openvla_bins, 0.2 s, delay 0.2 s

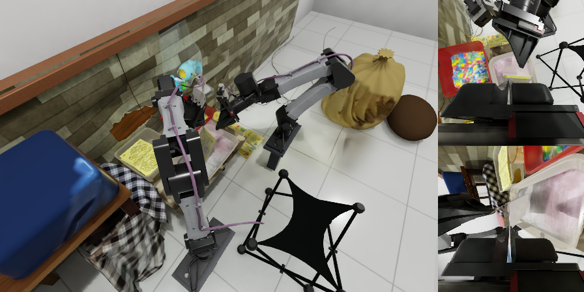R -4 -78 839, -84 52 14, 35 33 87, 2. L -61 -92 809, 61 -2 79, 64 60 -48, 1. Camera 1032, -1 -61 -79

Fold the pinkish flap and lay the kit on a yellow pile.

128 128 128 128 128 128 0 147 111 124 133 130 135 0
